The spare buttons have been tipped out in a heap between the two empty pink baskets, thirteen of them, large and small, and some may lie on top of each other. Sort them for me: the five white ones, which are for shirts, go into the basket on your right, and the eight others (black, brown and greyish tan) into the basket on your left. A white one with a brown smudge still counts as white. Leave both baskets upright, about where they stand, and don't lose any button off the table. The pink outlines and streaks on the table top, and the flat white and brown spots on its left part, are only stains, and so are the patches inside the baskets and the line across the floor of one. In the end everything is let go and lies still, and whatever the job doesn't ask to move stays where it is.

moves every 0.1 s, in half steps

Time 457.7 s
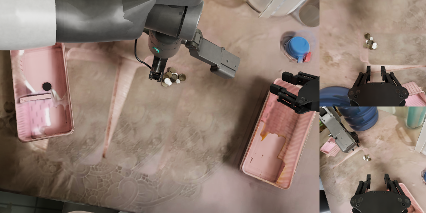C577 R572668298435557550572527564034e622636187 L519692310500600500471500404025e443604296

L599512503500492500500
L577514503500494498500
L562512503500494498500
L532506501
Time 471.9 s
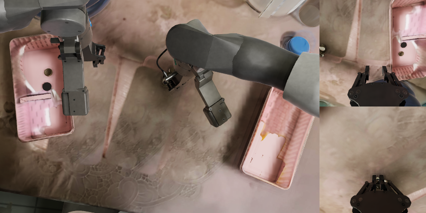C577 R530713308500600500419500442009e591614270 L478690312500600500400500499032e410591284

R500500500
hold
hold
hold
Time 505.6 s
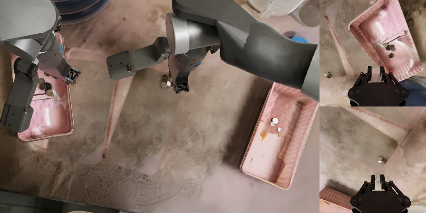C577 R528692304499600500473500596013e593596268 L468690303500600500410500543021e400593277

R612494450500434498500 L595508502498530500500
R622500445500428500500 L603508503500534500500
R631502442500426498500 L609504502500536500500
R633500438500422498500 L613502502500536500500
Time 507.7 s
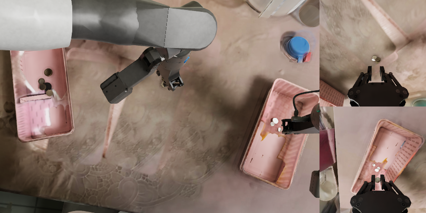C577 R588694278500600500400500499013e630600218 L519696306500600500449500586021e446603296

R498560496 L498560496
R497572494 L500568496
R499562492e499528516 L499560494e512528499
R499548494e499526510 L499548494e512514499
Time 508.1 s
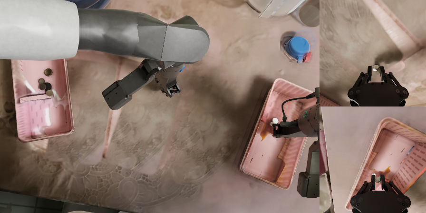C577 R588706277500600500400500499013e629603221 L519708305501600499449501586021e447611296

R498526500 L496532500
R498514498 L498522500
R498504502502500500521 L500514500
R498502500500500500521 L500510500e510486501
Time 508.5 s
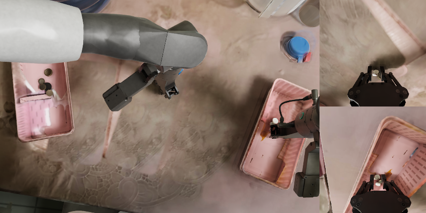C577 R588709277500600500400500499025e629605222 L519712305500600499449501586020e448612296

R498488500500500500514 L502506502e516480501
R498478500 L505504508
R498450502 L503504506502500502489
R498428502 L498506502502500502489
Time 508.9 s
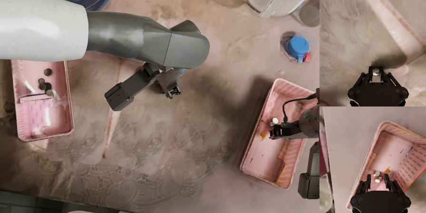C577 R588702276500600499400500500033e629604220 L520712305500600499449501586014e450610296

R500500500500500500500 L500500500500500500493
R500500500 L500500500
R499490488
R499486506
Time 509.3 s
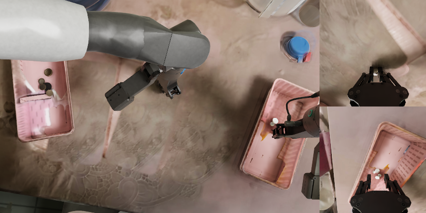C577 R588701276500600498400500500033e630603219 L520712305501600499449501586012e450610296

hold
R498492500 L498488502
R498484500 L498474502
R500476500 L500454502504500502500
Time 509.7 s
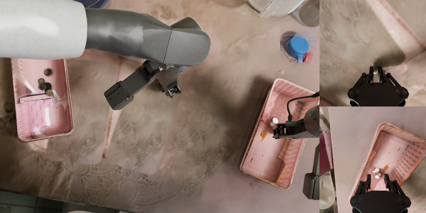C577 R588699276500600498400500500033e630602218 L520709305500600498449501586012e450608296

R500472502 L500444502e502448498
R498470504504500500500 L502442504
R498468504 L500442504
R498474500 L498452502
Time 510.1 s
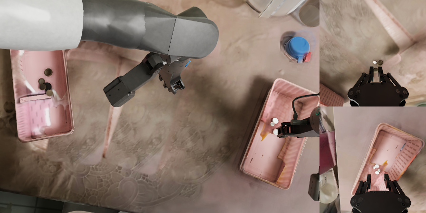C577 R588694276500600499400500500033e630602216 L520699305500600499449501586012e450599296

R498480502 L500460504
R498488502 L500478502
R498494502 L500492502
Le504490498
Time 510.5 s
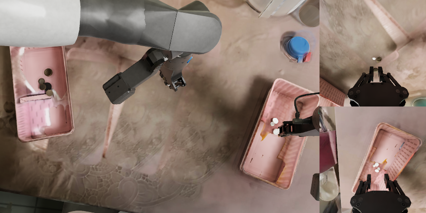C577 R588691276500600500400500500033e630601215 L520694305500600500449500586012e449596295

Le504490498
hold
hold
hold
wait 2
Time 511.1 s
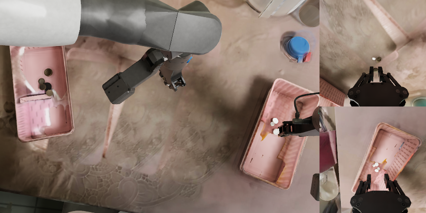C577 R587691276500600500400500500033e630601216 L520694305500600500449500586012e449594295

hold
hold
R479500510500498500485 L476494502500490500500
R460500520500498500485 L454488504500480500500
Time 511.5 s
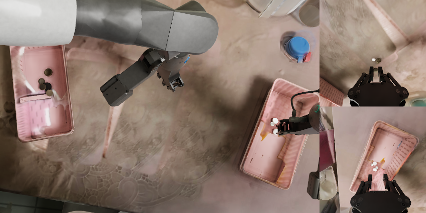C577 R585691278500600500400500499024e629600219 L517693305500600500445500584012e446593295

R434502530500496500491 L423484513502470502500
R419502537 L407484512502462500500
R404502545500494500500 L387490514500456500500
R396502549500494500500 L377496513500450500500
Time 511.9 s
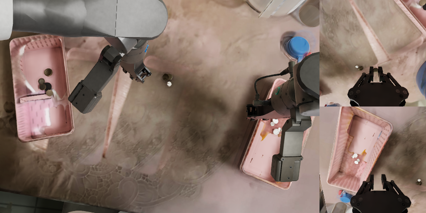C577 R567691286500600500400500497019e622596238 L498691308500600501423500564012e430588291

R388502552500494500500 L371498513500446500500e376514463
R384502556500494500500 L369498512500446500500e373524451
R386502556500494500500 L374500509498446498500
R388502554500494500500 L376500509498448500500
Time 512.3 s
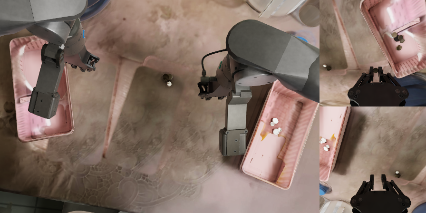C577 R543691297500600500400500493019e606595259 L471691310499600500405499530012e406590281

R398508549 L386500510500452500500
R408514544500496500500 L396500509500458498500e422526435
R429516534 L418498505500466498500e439526445
R444516527e437496532 L438498503500472498500
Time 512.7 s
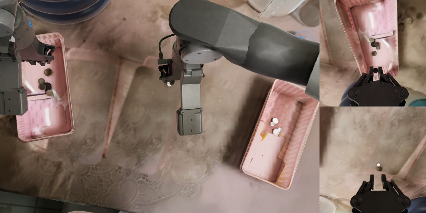C577 R525693305499600500400499490019e591597270 L452691312500600501400500503012e393594270

R471510515e461490517 L468498503500486500500
R495502508 L490500501
R502502504
hold
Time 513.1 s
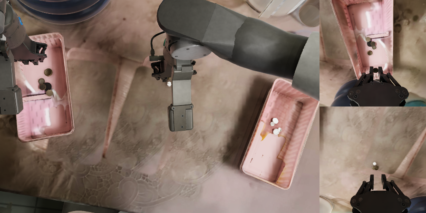C577 R523694306499600500400499491019e587596272 L449691312499600501400499499012e391595268

hold
R504522502500488500500 L498520500
R506542501500478500500 L498540500
R508562495498478498500 L498562496
R506568495498480498500 L498574496
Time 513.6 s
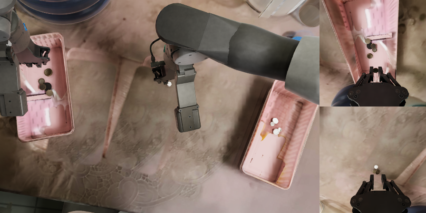C577 R524702307500600501403500477019e586600273 L449699313500600502400500499012e392597270

R504562496498488500500 L498564496
R502552496 L497550494e503534508
R502536496 L498528498e496530500
R500524496 L500514496
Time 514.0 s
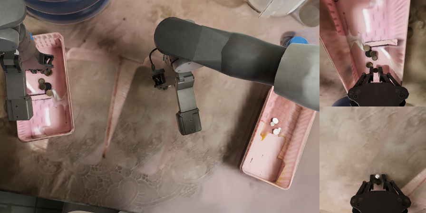C577 R525711306500600500404500473019e585606273 L449708312499600501400499499012e393602272

R500514500 L500506500500500498521
R500510500e504516500 L498502500500500500521
R500506498500498500489e504514498 L498488500500498500514
R500504498500500500489 L500478500
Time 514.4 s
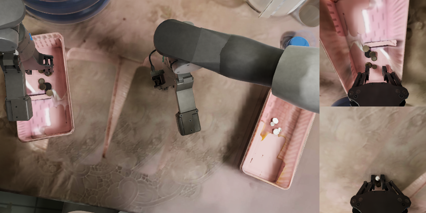C577 R525713307500600500404500473012e585608273 L449707312499600500400499498032e393602271

R500502498500500500494 L502450502
L502428502
R498494498 L503428506
R500486498 L503440506
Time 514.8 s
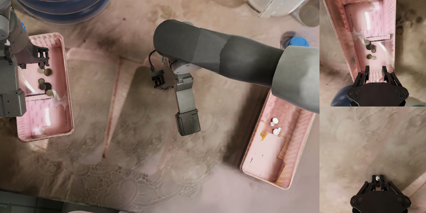C577 R525712306500600500404500473010e585607273 L449695312499600500400499498032e391598269

R500460500 L532460501
R500436502 L560474501
R498426504 L588484498
R500424504 L604490497
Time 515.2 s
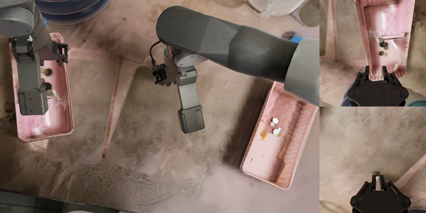C577 R525702306500600500404500473010e587602272 L459690312500600500400500497032e396596274

R500446502 L594494496
R500466504 L578496497e564474543
R502486500 L542498500e538478523
R500494502 L508498503
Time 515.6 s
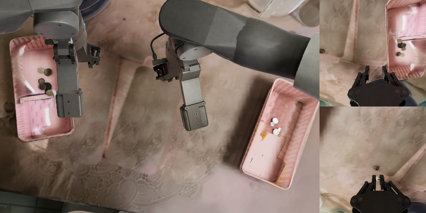C577 R525694306500600500404500473010e588597271 L475689311500600500400500499032e408592283

hold
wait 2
R525492488 L518502500500516500492
R548486476 L536504501500534500491
R579486463 L562506499500552500494
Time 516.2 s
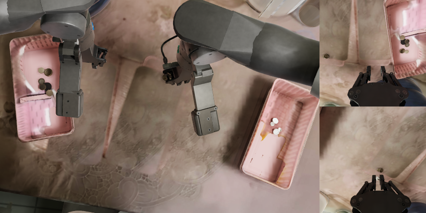C577 R531692303500600500404500473010e595595267 L480690311499600501401499516024e412591285

R596488451 L576508499500562500500e571494534
R611494440 L590506496498574500500e582502537
R617498436 L592506498498580502500
R621502433 L600504497498580500500
